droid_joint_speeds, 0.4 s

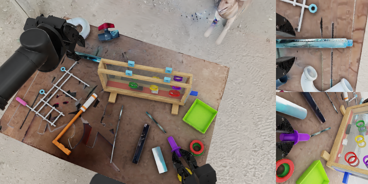R joints -4 -60 60 -120 -38 9 -16, 310 -83 26, 58 57 -58, 70 -71 1, 17. L joints -33 42 -29 -71 139 -12 69, 548 424 47, 28 2 -96, 96 9 28, 44. Camera 151 5 845, 37 15 -92, 37 -93 0

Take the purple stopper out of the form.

[0.00, 0.01, 0.00, 0.01, 0.02, 0.00, 0.01, 0.70, 0.00, 0.00, 0.00, 0.00, 0.00, 0.00, 0.00, 0.58]
